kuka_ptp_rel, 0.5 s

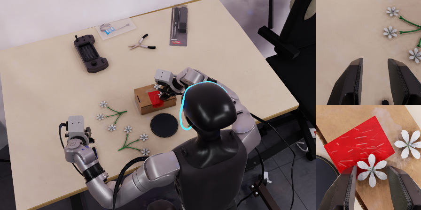R joints -72 -27 34 15 23 74 38, 366 -16 69, 30 47 -83, 83 -56 -2, 33. L joints -13 53 30 -2 -20 50 -49, 308 315 94, 77 -26 -58, -31 -95 1, 27. Camera -301 267 1070, 52 -20 -83, -36 -93 0

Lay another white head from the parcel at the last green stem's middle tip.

R: PTP_REL {A1 -1.05, A2 -1.19, A3 -0.01, A4 -0.43, A5 0.37, A6 0.56, A7 1.11}
R: GRIP(13.3)
L: GRIP(26.7)
